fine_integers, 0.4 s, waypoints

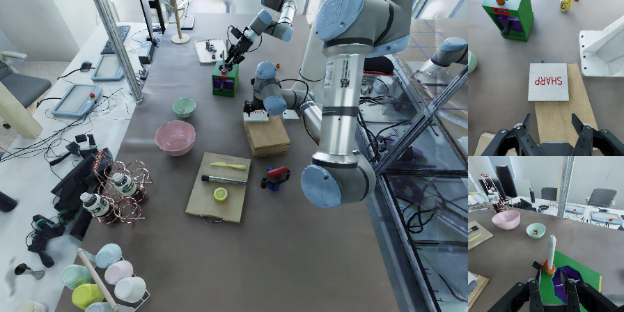R 447 -122 198, 63 29 -72, 41 -91 -1, 45. L 289 259 164, 0 -22 -97, -100 -3 0, 88. Camera 397 1114 1000, 1 -59 -81, -100 -2 1
44714,-12187,19772,-27047,-5737,-10941,4488,28918,25921,16416,21307,-20716,2382,8778

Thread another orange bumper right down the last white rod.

34244,-16655,20806,-29776,548,-7561,4548,28920,25916,16418,21307,-20718,2374,8779
